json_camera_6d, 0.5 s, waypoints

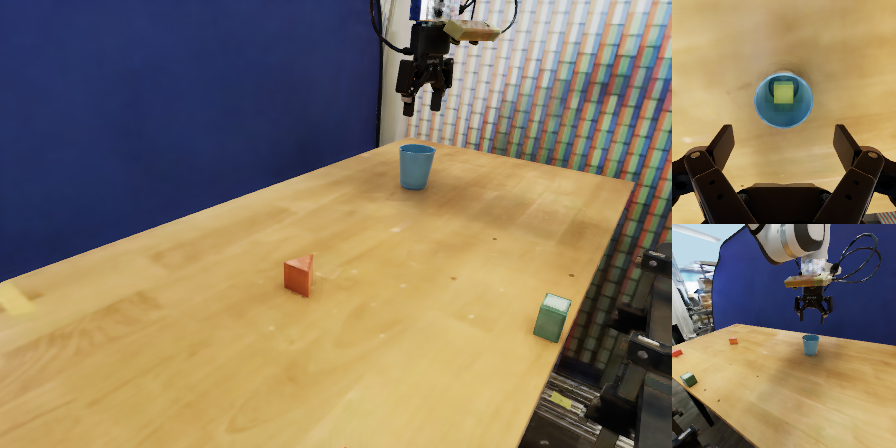R 174 -221 877, -3 90 43, 72 -28 64, 88. Camera 323, 3 -90 -43
{"arm": {"position": [0.174, -0.221, 0.877], "rotation": [-0.694, -0.326, 0.642, 0.719, -0.278, 0.637], "gripper": 0.088}}

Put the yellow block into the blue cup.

{"arm": {"position": [0.173, -0.222, 0.877], "rotation": [-0.698, -0.323, 0.639, 0.716, -0.287, 0.636], "gripper": 0.088}}
